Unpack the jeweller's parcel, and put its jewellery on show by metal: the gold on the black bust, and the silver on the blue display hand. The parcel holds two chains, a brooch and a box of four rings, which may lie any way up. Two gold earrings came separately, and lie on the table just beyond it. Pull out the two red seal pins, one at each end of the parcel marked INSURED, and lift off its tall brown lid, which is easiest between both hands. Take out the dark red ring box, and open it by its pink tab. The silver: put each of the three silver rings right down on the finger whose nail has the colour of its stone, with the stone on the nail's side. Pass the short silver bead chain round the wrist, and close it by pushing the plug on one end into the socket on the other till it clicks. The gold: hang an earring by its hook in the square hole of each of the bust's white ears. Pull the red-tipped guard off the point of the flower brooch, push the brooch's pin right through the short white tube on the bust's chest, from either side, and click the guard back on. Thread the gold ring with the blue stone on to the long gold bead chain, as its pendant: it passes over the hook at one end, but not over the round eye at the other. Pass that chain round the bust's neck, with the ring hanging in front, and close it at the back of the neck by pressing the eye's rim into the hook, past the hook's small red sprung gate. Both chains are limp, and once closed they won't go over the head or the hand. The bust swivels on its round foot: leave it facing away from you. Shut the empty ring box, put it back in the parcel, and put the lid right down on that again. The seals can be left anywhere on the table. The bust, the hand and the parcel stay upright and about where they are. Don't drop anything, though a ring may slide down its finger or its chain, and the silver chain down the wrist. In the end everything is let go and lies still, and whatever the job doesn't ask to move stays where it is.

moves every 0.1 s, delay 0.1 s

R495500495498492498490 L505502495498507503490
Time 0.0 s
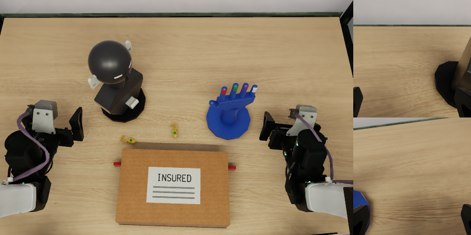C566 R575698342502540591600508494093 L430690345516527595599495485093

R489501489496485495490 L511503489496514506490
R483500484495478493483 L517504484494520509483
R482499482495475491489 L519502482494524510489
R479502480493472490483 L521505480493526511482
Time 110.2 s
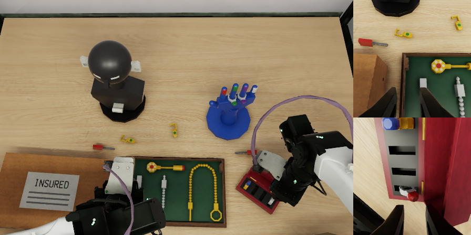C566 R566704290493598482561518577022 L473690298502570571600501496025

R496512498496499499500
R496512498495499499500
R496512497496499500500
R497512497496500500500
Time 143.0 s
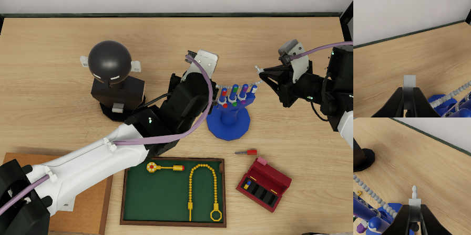C566 R555670357435549558569506572011 L520662352534543584592500462011

R494513510509497502490 L502539497
R494519509509497502490 L502544496
R495519510509497501490 L502545496
R495514510510497501490 L501537496
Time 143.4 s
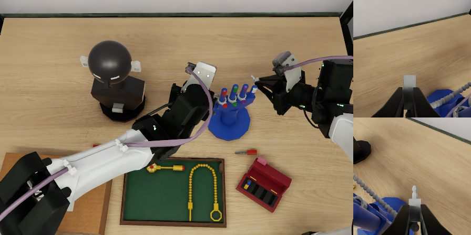C566 R555679357435549558569506572011 L520672353534543584592500462011

R495519509509497502490 L501542495
R494520510510497502490 L501543495
R494514510510497502490 L501536495
R495515503509497502490 L502541488
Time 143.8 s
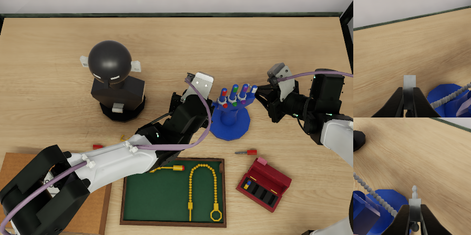C566 R555693356435549558569507572011 L520685353534543584592500462011

R496513497510497502490 L504540481
R496507485512493499490 L509531471503503503490
R497503476513490497490 L512525464506505507490
R497493479515486495490 L512514467510507512490
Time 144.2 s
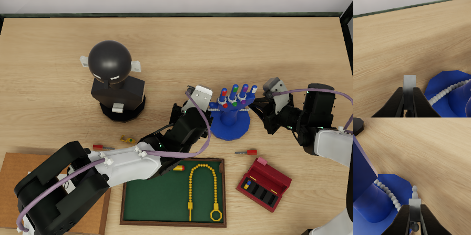C566 R554702350435550557568506573011 L522695348536543583591502459011

R496483485518482494490 L509507476514509516490
R496476493519481494490 L505505485517509519490
R495478493517482494490 L501507489518509522490
R494482493514483495490 L501509488518510524490
